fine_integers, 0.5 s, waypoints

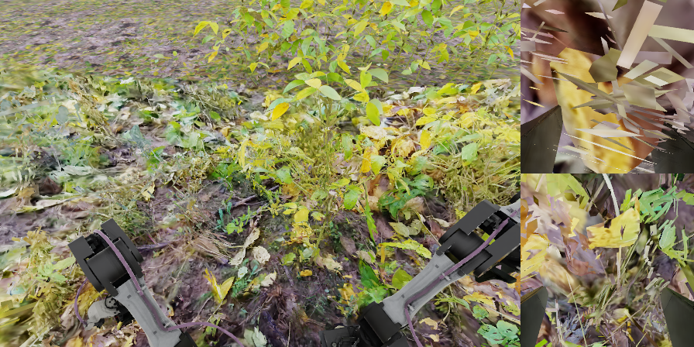R 86 -621 225, -45 -6 -89, -14 99 1, 87. L 221 409 22, -14 21 -97, 84 54 0, 62. Camera -197 80 987, 71 -10 -69, -14 -99 0
8643,-62061,22527,1844,-26606,339,8700,22109,40941,2249,-13937,-25534,-1738,6177

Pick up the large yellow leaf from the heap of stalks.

5321,-61735,17497,1800,-30004,-265,8700,25368,38516,11107,-16303,-24763,-2243,5565
